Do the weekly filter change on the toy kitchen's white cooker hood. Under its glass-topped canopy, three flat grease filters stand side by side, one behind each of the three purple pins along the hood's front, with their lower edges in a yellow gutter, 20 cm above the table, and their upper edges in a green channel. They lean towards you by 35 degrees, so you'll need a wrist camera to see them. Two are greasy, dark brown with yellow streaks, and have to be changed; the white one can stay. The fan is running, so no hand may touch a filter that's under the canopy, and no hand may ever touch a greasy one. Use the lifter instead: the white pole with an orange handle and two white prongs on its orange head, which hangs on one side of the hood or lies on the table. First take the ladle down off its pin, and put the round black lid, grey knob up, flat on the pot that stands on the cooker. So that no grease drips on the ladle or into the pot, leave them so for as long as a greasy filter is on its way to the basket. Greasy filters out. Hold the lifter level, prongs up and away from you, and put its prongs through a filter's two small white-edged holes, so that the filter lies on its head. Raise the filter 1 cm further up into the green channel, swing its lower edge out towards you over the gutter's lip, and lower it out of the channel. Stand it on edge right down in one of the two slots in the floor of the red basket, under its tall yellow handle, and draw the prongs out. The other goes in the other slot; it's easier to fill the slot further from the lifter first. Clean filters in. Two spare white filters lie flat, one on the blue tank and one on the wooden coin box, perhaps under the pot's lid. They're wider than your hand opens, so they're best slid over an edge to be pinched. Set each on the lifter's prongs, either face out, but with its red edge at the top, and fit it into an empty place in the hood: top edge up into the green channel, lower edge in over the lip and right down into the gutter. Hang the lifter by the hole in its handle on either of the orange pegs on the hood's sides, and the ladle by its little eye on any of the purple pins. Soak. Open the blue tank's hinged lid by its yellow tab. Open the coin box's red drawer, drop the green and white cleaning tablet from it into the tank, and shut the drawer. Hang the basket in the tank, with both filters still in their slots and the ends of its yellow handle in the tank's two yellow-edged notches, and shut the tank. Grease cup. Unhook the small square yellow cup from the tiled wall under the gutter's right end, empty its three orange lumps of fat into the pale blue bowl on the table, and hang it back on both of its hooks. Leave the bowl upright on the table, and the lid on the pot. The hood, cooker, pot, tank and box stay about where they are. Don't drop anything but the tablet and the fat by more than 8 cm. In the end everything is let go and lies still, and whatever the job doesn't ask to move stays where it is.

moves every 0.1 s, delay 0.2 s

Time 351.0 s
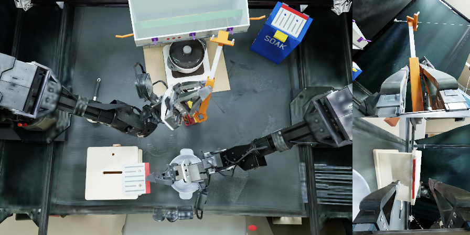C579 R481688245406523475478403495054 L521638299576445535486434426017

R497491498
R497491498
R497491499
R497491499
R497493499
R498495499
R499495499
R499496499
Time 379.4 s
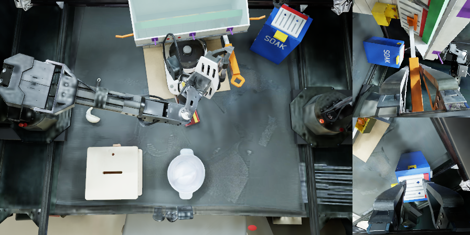C579 R575665368498600500562501579029 L537655329555519581497403525017

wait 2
L502497496501500499490
L504493492502500499490
L504492489503500499490
L504493489503500500490
L504496490503500501490
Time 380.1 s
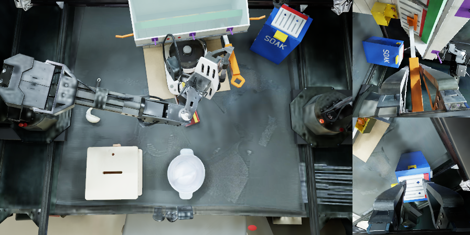C579 R575665368498600500562501579029 L537653327555517581495403524017

L504497491504499501490
L504498492504499501490
L504496490504500501490
L504496490504501501490
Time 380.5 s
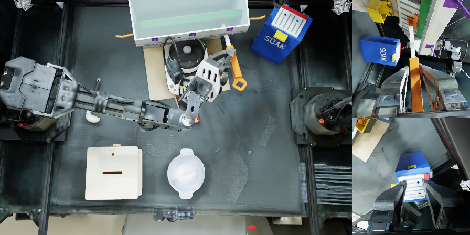C579 R575665368498600500562501579029 L537652326554515583494403522017

L504496490503502501490
L503498492
L501500494502501501490
L501501494
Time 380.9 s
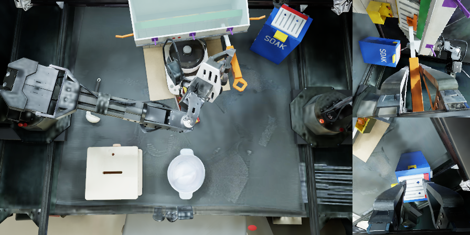C579 R575665368498600500562501579029 L537652326553515583495402520017

L501499494
L501499494
L501499494
L501500494
L501501494
L502500493
L502499493
L502499493
L501500493
L502499493
L502499493
L502499493
L502501493
L502501493
L502500494
L502501494
L502500494
L502500494
L501500494
L502500495
L502500494
L501500495
L502499494
L502499494
L502500494
L502504496506501501490
L502509498510501502490
L501511501512500502490
L501509503512500501490
L500508503509500501490
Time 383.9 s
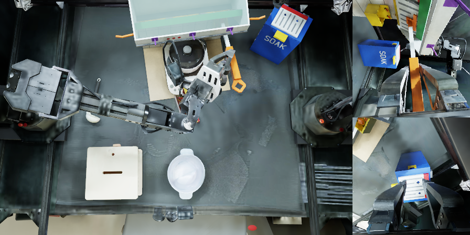C579 R575665368498600500562501579029 L537654326553508585497401512017

L501508502508500501490
L501506503509500501490
L501507503508500501490
L501504501505501501490
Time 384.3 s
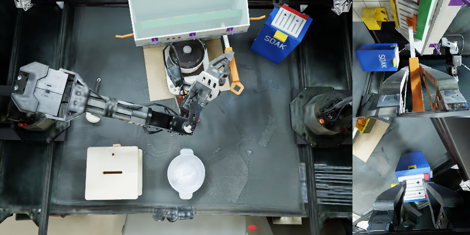C579 R575665368498600500562501579029 L537656326552501585498400502017

L501502501
L501501497
L502500494
L502500494
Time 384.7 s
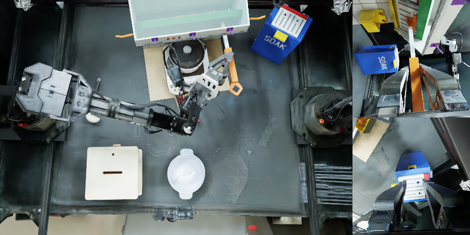C579 R575665368498600500562501579029 L537657327552498585499400498017

L501500495
L502499495
L502499495
L501500495
L502501495
L502499495
L502499495
L501500495
L501500495
L502499495
L502499495
L502499495
L501500495
L501500495
L502499495
L502499495
L502499495
L502500495
L501501495
L502499495
L501499496
L502499495
L502499495
L502499495
L502499494
L502503499
L502505501
L501508504
L500507505
L500508507
L500510509
L500511509
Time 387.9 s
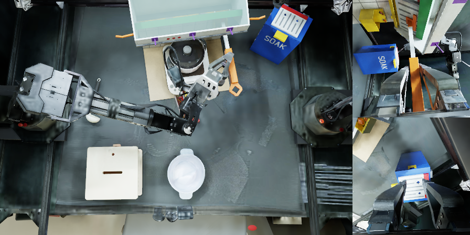C579 R575665368498600500562501579029 L537657326553497584498400497017

L499510508
L498508509
L498507506
L498506503
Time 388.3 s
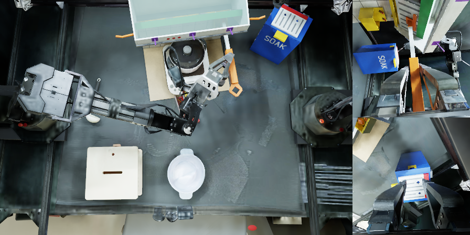C579 R575665368498600500562501579029 L537658326554496584498400496017

L499506503
L499506503
L499507504
L499507505
L499507504
L499507504
L499506504
L499507505
L499508504
L499507505
L499506505
L499507504
L499506505
L499507505
L499506505
L499506505
L499506505
L499504503
L499502503
L500502502
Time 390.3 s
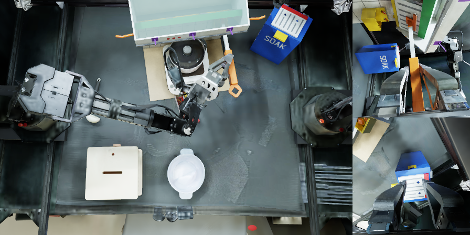C579 R575665368498600500562501579029 L537659326554497584499400497017

L499501502
L499501503
L499501503
L499501502
L499501502
hold
L499499506
L500496509501499499490
L499495510
L499495508
L499495507
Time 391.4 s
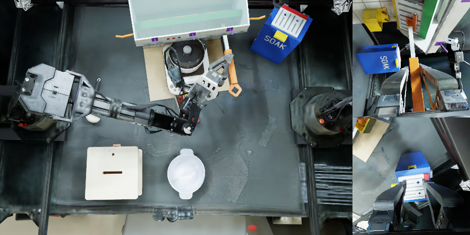C579 R575665368498600500562501579029 L537659327553497584499400497017

L499494505501499499490
L500494505
L500495505
L500497505
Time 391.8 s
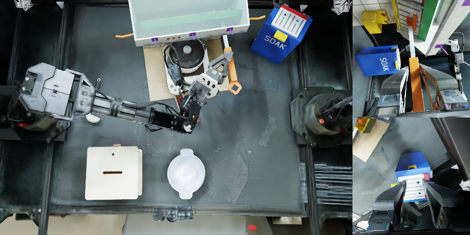C579 R575665368498600500562501579029 L537659328553497585499400497017

L500500506
L500500507501499500490
L499500508
L499500508
L499500509501498500490
L499501508
L499500508
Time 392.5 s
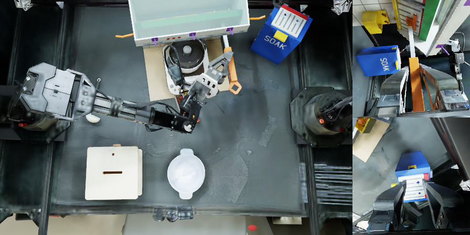C579 R575665368498600500562501579029 L537660329553497585499400496017

L499499504
L499500500500500500490
hold
L499498500
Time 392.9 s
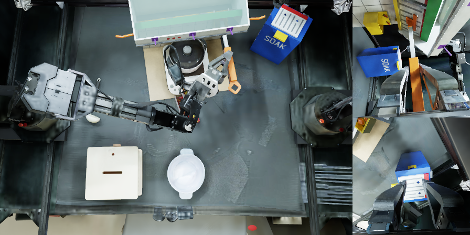C579 R575665368498600500562501579029 L537661329553497585500400496017

hold
hold
hold
hold
L499498501
L499499501
hold
L499499501
L499498500
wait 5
L499498501
L499498501
hold
hold
hold
R499510500500499499500 L502498495
R497519500 L503497492499500498490
R497523499500498499500 L503498489
R496521498 L504499487499502498490
R497517497 L504499487
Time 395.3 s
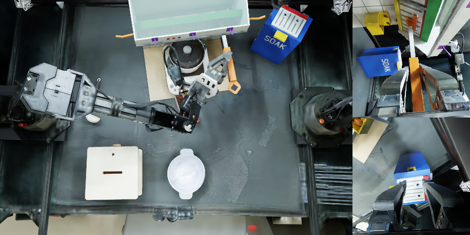C579 R575669368499600501562500579029 L536661329552497586500400497017

R497514497 L505500485
R498514497 L505500483499502499490
R499514497 L505500482
R499513498 L506502482498502499490
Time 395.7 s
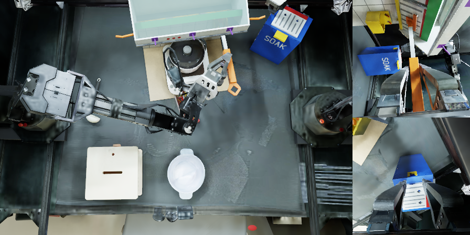C579 R574673368499600501561500579029 L536661327552498585499400499017

R499513498 L506503482
R499509498 L507502476497502500490
R499508497 L507501470496502500490
R506506495 L508498464495503500490
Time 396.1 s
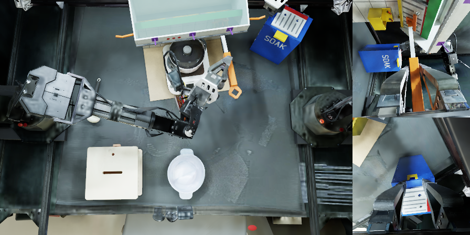C579 R574675368499600502561500579029 L537661324552501586497400502017

R514504493499501500500 L508497462494503500490
R520504490 L508497458497504500490
R522504488 L508498455499506500490
R521505488 L508500443508511501490
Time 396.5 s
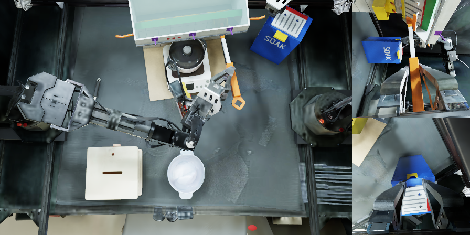C579 R577675367497600502561500579029 L538658314553506585496401510017

R520505488 L507499434515515501490
R520506488 L505497427524518501490
R519506488 L504498423529519502490
R513505491 L502498423532519500490
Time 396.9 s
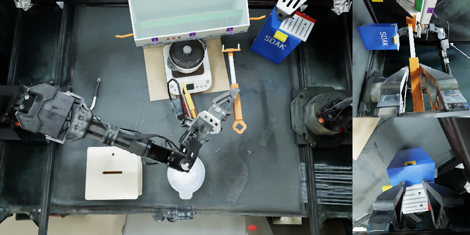C579 R582675364497600502561500579029 L540656296564495577496400497017

R508506494 L500498424533519498490
R504495498 L497499425533519496490
R503485500499500499500 L495501426532519496490
R501478502 L494502437526516496490
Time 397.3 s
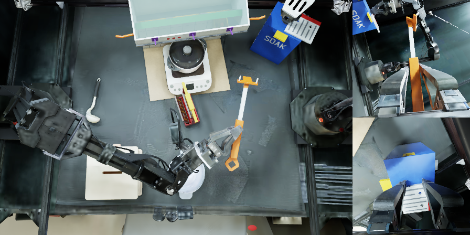C579 R585675362498600502561500579029 L540653272578469555489408463017

R499476503 L494504448520514497490
R499483502 L496505468512508498490
R499491501 L498507482507504500490
R499497499 L500508490503502501490
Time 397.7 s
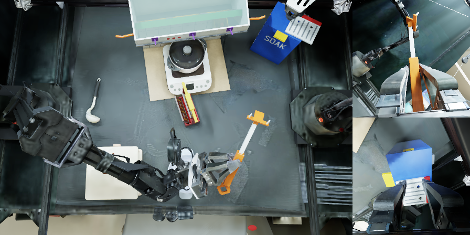C579 R586669362499600501561500579029 L539651256583455533478419445017

R499500498500499500500 L501507494
R498500498 L501507495
R499501498 L501507494
R499501498 L501505494
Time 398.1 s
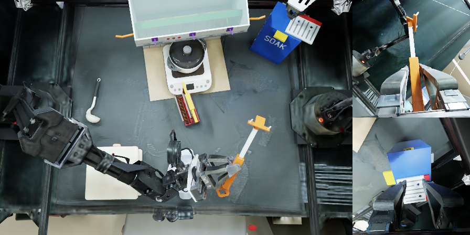C579 R586668362499600501561500579029 L539651255583454532478420444017

R499501498 L501506495
R499501498 L501506495
R499501498 L500506494
R499501498 L500506494
R499501498 L501506495
R499501498 L501506495
R499501498 L501506495
R499501498 L501506494
L501506494
L501506495
L501506495
L500506494
L500506494
L501506494
L500506494
L500506494
L500506494
L501506495
L501506494
L501506495
L500505494
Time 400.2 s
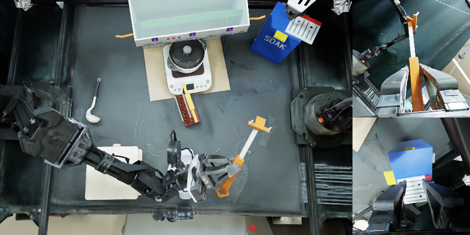C579 R585669361499600501561500579029 L539651255583454532477420444017

L500504496
L500506494
R500488500 L500504495
R499476501501500499500 L501505495
R509482485498503489500 L501506495
R519496468494506479500 L500504496
R526503458494506472506 L501505494
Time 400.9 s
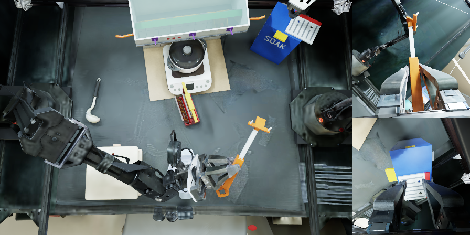C579 R586665360501600500561499579029 L539652255583454531477420444017

R530505455494505468506 L500505495
R531504458497501466500 L500505495
R530505461499497465500 L501505495
R525505466502490468500 L501505495
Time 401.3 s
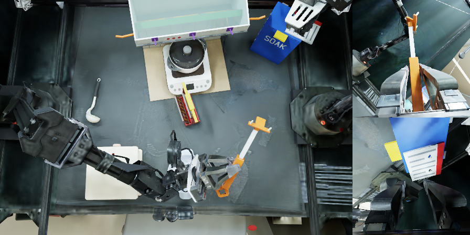C579 R595666344537592491563482575034 L539652255583454531477420444017

R521506470503484471500 L501505495
R514507478507481475500 L500506496
R508506485511480477500 L500504496
R503504493517481480500 L500503496
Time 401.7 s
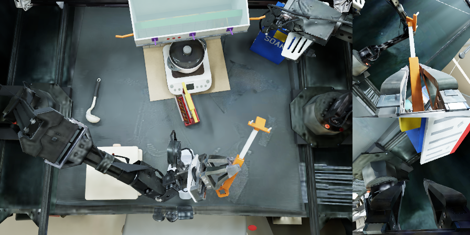C579 R602669332567574502540461583034 L539652255583454531478420444017

R501502497522483482500 L500504496
R499501501527485486500 L501503497
R497500503529485488500 L500504496
R496499505530484491500 L500503496
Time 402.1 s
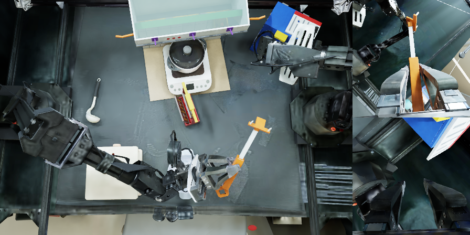C579 R602671330576555533514436575034 L539652255583454531478420444017

R496499505531483493500 L500505496
R495498505531482497500 L500503496
R493498505530481499500 L501504497
R492497505529479501500 L501503497
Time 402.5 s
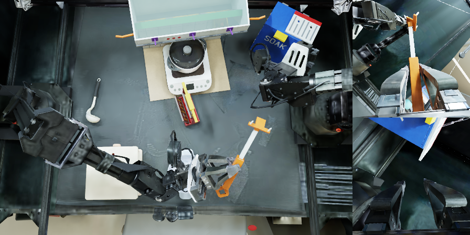C579 R601671331569533564498412548034 L539652255583454531478420444017

R492497505527477503500 L500503496
R491497504525476505500 L500502496
R490496503524475506500 L500503496
R496499508518482504500 L501503497
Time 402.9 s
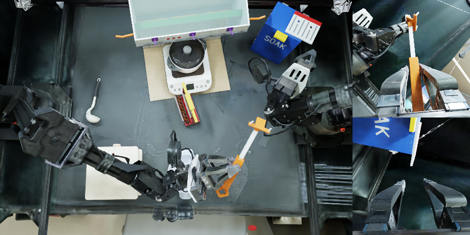C579 R598671332549512586496401516034 L539652255583455531478420444017

R500502514512488503500 L500504497
R505505519506495501500 L500502497
R508507521503498499500 L500502497
R507504515502500498500 L500501498
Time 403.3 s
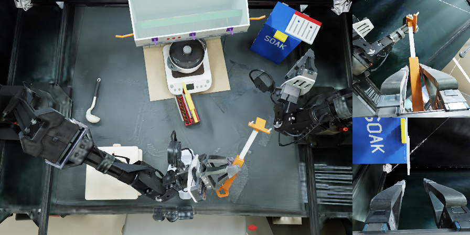C579 R596672336533501595500400501034 L539652255584455531478420444017

R504501508 L500501497
R500499502502500500500 L500502498
R498498500 L500501497
R498499500 L500500498
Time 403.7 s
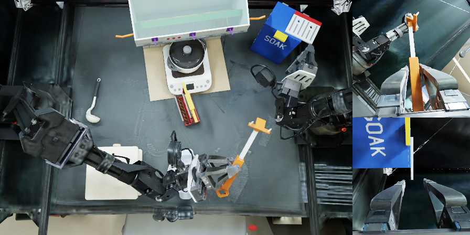C579 R598673339533501594500400501034 L539653255584455531478421443017

R498498500 L500500498
R499498500 L500499498
R499498501 L500499498
R499498500 L500499498
R499498500 L500499498
R499498500 L500500498
R499498501 L500499498
R498498501 L500499498
R499498501 L500499498
R499498501
R499498501
R498498501
R499498500
hold
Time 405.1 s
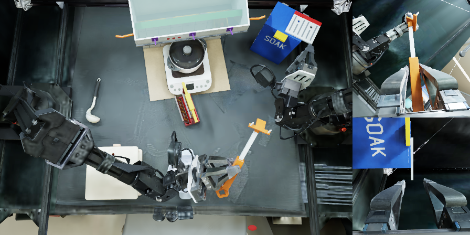C579 R597673339533501595500400501034 L539653255584455531478421443017

hold
hold
hold
hold
hold
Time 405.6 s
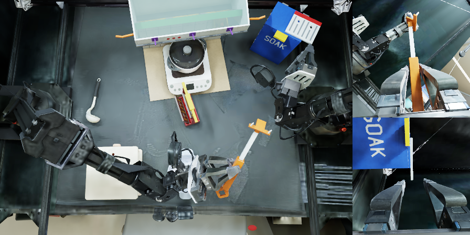C579 R597673339533500594500400500034 L539653254584455531478421444017

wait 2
R503500506
R507500512
R509501515
R510501515
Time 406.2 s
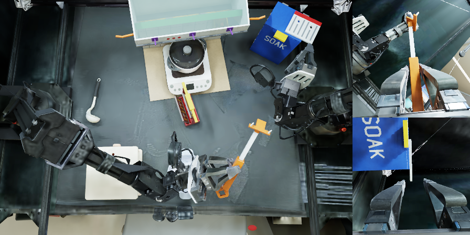C579 R597672341532500595501400499034 L539653254584455531478421444017

R508501514
R508501514499499499500
R508501514
R508501513
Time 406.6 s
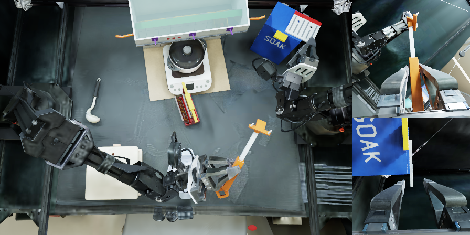C579 R599673346532499595501400499034 L539653254584455530478421444017

R506501508
R504501504
R503501501499500499466
R504501501499501499466
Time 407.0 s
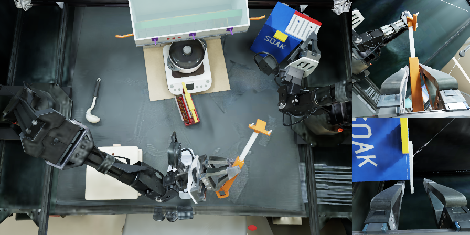C579 R600673349532500595501400499034 L539653254584455530478421443017

R504501501499501499480
R504501501
R504500500
R503500500
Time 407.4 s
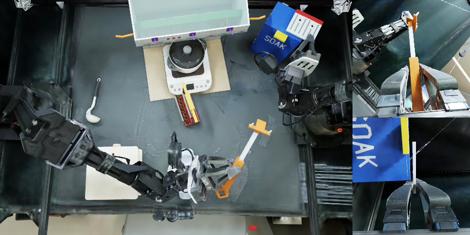C579 R600673349532500595501400499005 L539653254584455530478421443017

R503500500
R503501500
R498490498499499500497
R494478496
R494472495500500503497
R496473494499501504497
R497480493496505510497
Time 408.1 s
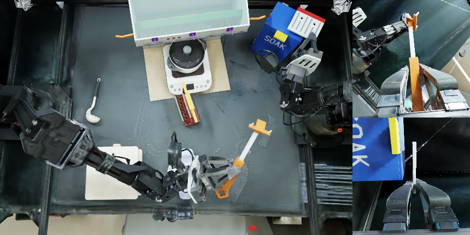C579 R600667348532501595501400500005 L539653254584455530478421443017

R497485493494508515497
R494488491490511522497
R493489489487513526497
R492489487484514528497
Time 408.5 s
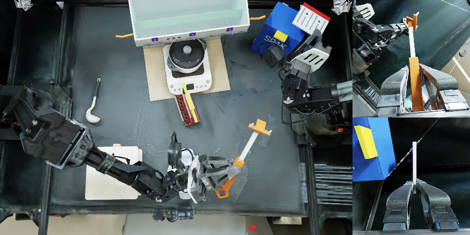C579 R598661345539513591518402506005 L539653254584455530478421443017

R490489485482514528497
R488489484481512528497
R487488483480511528497
R487488481477509526497
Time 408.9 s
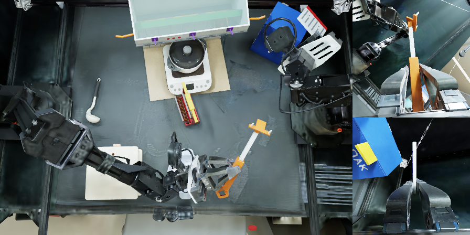C579 R596658340544544578551416518005 L539653254584455530478421443017

R486488480476508525497
R485487477474506524497
R483487475472505523497
R481486472471502522497
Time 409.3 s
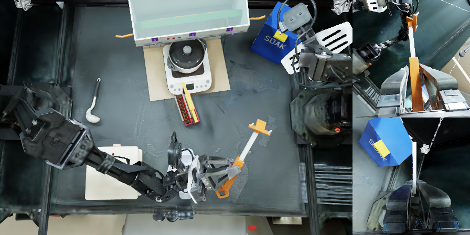C579 R592654332534576556576443532005 L539653254584455530478421443017

R480486471471500522497
R478485470470497522497
R476483469470495522497
R474482470471493522497
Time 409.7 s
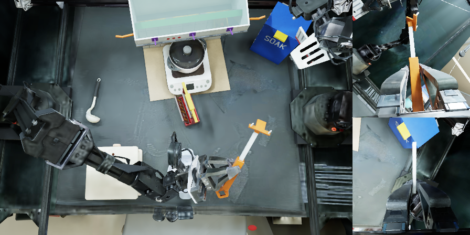C579 R586650322514596523586477545005 L539653254584455530478421443017

R473482470471492522497
R471480472472491523497
R471479472473490524497
R472480473474490525497
